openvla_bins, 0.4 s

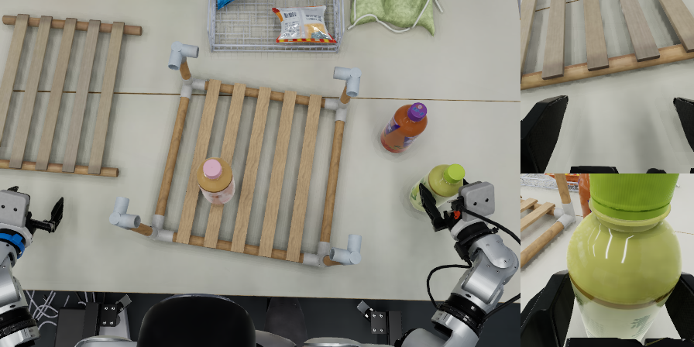R 317 17 872, -29 -74 60, 95 -27 12, 58. L -417 42 921, 10 -66 75, 96 25 9, 82. Camera 947, 0 -26 -96

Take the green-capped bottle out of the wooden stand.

185 147 128 126 145 189 143 128 128 128 128 128 128 255
